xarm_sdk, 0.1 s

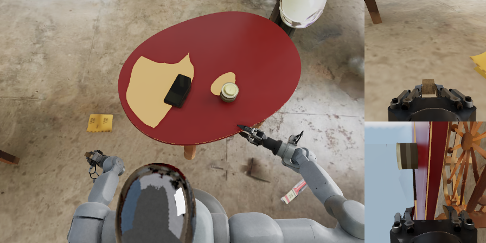R 450 -268 427, 44 89 -11, -5 -10 -99, 58. L 371 523 43, 30 70 -65, 92 -39 1, 25. Camera 13 -39 1556, 37 2 -93, 7 -100 1
right.set_servo_cartesian([449.7, -267.9, 426.8, -96.3, 0.0, -26.4])
right.set_gripper_position(514)
left.set_servo_cartesian([370.7, 523.5, 43.0, 179.1, -49.6, 67.9])
left.set_gripper_position(216)

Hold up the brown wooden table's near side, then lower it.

right.set_gripper_position(342)
left.set_servo_cartesian([370.1, 516.9, 44.3, 179.1, -49.7, 66.1])
left.set_gripper_position(128)
